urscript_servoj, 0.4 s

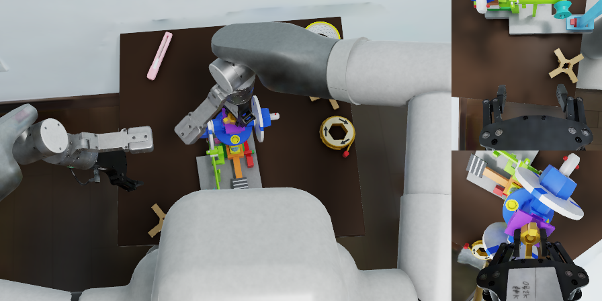R joints 95 9 -125 -80 28 23 53, 406 -7 203, 1 2 -100, 77 63 2, 24. L joints -56 73 89 -111 -29 21 -41, 308 201 193, 7 -49 -87, -99 -13 -1, 67. Camera 10 23 1291, 28 -1 -96, -3 -100 0
servoj([1.6541, 0.1505, -2.1764, -1.4021, 0.4882, 0.3988, 0.9198]) # right
rq_move(166) # right
servoj([-0.9688, 1.2805, 1.5450, -1.9295, -0.5003, 0.3727, -0.7236]) # left
rq_move(9) # left

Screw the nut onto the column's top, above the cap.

servoj([1.6213, 0.1684, -2.1290, -1.4033, 0.5892, 0.5988, 0.8797]) # right
rq_move(221) # right
rq_move(6) # left
